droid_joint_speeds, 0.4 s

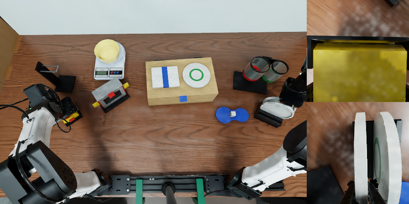R joints -28 112 93 -67 9 87, 321 -466 118, -4 -17 -98, -89 46 -5, 8. L joints 31 91 53 -29 -2 -3, 292 440 72, 31 24 -92, 59 -81 -1, 72. Camera 64 34 799, 35 3 -94, 1 -100 -3

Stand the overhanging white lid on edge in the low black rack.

[0.00, 0.00, 0.01, 0.00, 0.00, 0.00, 1.00, 0.00, 0.00, 0.00, 0.00, 0.00, 0.00, 0.24]
